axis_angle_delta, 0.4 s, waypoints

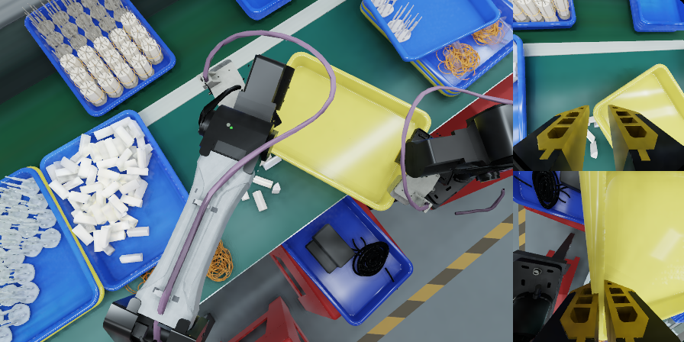R 86 -272 73, 20 5 -98, 89 41 20, 4. L 338 -39 156, 48 -21 -85, -10 -98 18, 25. Camera 124 85 744, 18 -14 -97, -58 -81 1

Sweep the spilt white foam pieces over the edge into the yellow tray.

right position: 0.8 0.7 1.6; rotation: 0.68 -0.73 0.00 3.8; gripper: 0.0
left position: 0.0 0.0 -0.2; rotation: 0.84 0.53 0.00 0.2; gripper: 2.4
